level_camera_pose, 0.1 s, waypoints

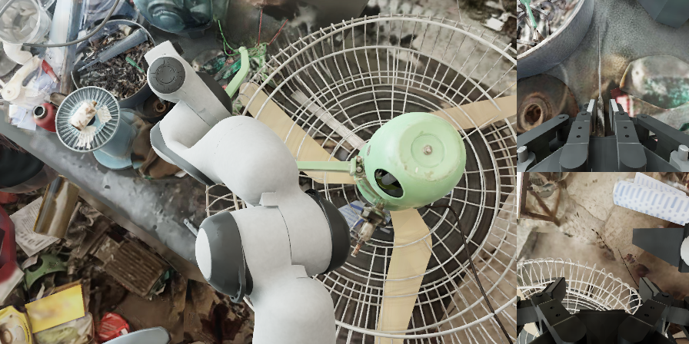R 540 822 51, 1 100 1, -4 1 -100, 85. L -352 1117 473, -17 94 31, 86 0 50, 17. Camera 1140, -15 96 22, 99 15 0
R635705263501600501496501400085 L412779368483594531586500550017

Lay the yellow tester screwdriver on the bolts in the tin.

L413779365482594529586500551017
